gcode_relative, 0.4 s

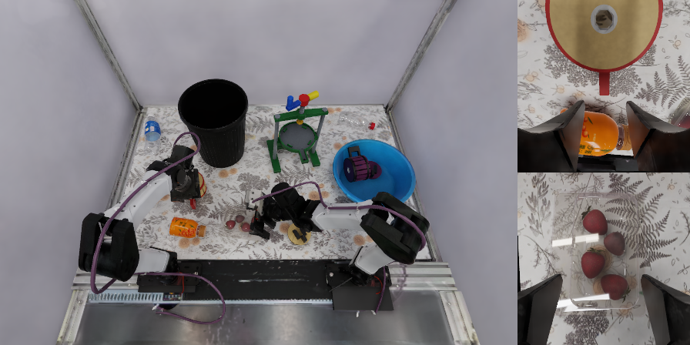R 168 36 67, 10 84 -53, 99 -12 -1, 86. L 243 259 87, 33 5 -94, 14 -99 -1, 45. Camera -177 8 961, 51 1 -86, 1 -100 -1

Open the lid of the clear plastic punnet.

T1 G91 G1 X0.3 Y0.3 Z-4.5 A0.0 B0.0 C0.0 S87.2
T2 G91 G1 X0.0 Y0.0 Z0.0 A0.0 B0.0 C0.0 S44.9
